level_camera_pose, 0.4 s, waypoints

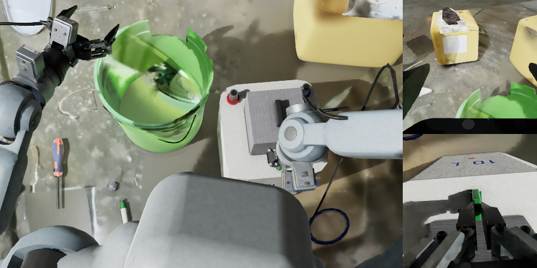R 191 1170 323, -1 99 11, -100 0 -8, 8. L -219 931 583, 41 30 86, 90 0 -44, 101. Camera 1450, 0 95 32, 100 0 0
R548793331499599511400500492008 L445733396541530586590500456101

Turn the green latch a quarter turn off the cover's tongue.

R548793331499599511422506438000
